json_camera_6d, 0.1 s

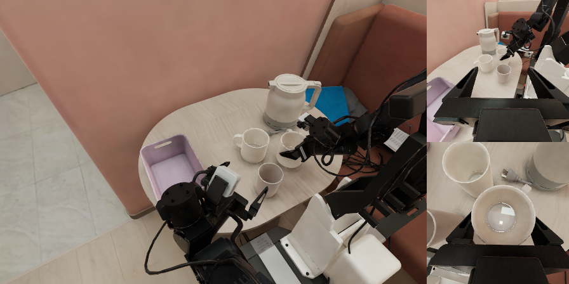R 267 16 766, -45 5 89, 77 -48 42, 90. L 70 82 516, 62 -51 60, 78 47 -41, 101. Camera 682, -1 -65 -76
{"right": {"position": [0.267, 0.016, 0.766], "rotation": [-0.449, -0.875, -0.181, 0.770, -0.482, 0.419], "gripper": 0.090}, "left": {"position": [0.070, 0.082, 0.516], "rotation": [0.075, -0.723, -0.686, 0.781, 0.471, -0.410], "gripper": 0.101}}

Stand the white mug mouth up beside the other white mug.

{"right": {"position": [0.270, 0.027, 0.776], "rotation": [-0.472, -0.865, -0.171, 0.762, -0.497, 0.415], "gripper": 0.049}, "left": {"position": [0.070, 0.082, 0.516], "rotation": [0.075, -0.723, -0.687, 0.781, 0.471, -0.411], "gripper": 0.101}}
